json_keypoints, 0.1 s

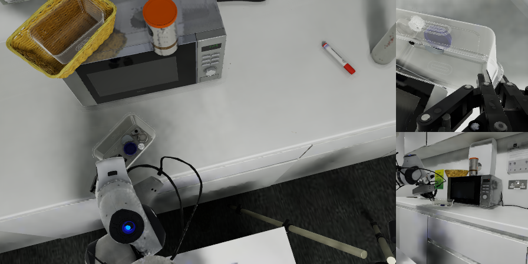R 434 194 50, 61 23 -76, -59 77 -25, 10. Camera 140 -8 1050, 31 -7 -95, -22 -97 0
{"arm": {"points": [360.6, 166.7, 141.1, 443.1, 182.4, 54.1, 425.6, 205.2, 46.7]}}

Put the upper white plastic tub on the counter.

{"arm": {"points": [352.8, 162.7, 138.4, 434.3, 181.9, 51.9, 422.7, 197.5, 46.8]}}
